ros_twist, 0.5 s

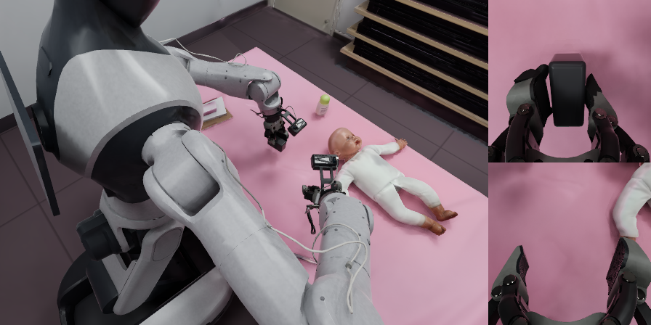R 363 -285 169, 47 57 -67, 78 -63 1, 90. L 451 -11 64, 7 -33 -94, -98 -21 0, 35. Camera -83 -490 900, 36 47 -81, 79 -61 0

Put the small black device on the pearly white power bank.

right_twist: {linear: {x: 0.000, y: 0.000, z: 0.000}, angular: {x: 0.00, y: 0.00, z: 0.00}}
right_gripper: {position: 0.090}
left_twist: {linear: {x: -0.044, y: 0.139, z: 0.017}, angular: {x: 0.00, y: 0.00, z: 0.49}}
left_gripper: {position: 0.011}
